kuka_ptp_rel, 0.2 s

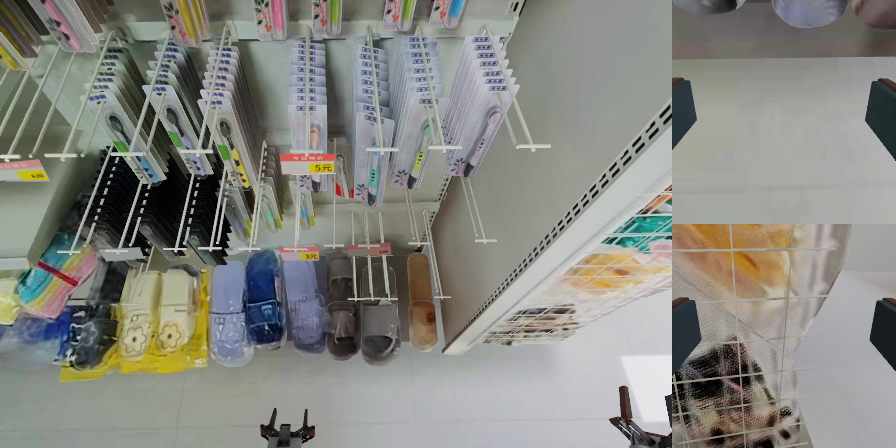R joints 97 -93 -83 -107 -9 26 2, 671 -366 466, 98 -18 -3, -17 -98 5, 78. L joints -80 -88 102 -102 14 46 -17, 637 401 136, 74 1 -68, 1 -100 -1, 78. Torso joints 129. Base. Camera 543 254 1362, 49 3 -87, 3 -100 -2

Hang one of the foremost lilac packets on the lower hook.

R: PTP_REL {A1 -0.66, A2 -4.66, A3 0.75, A4 -2.08, A5 -5.17, A6 -7.62, A7 0.21}
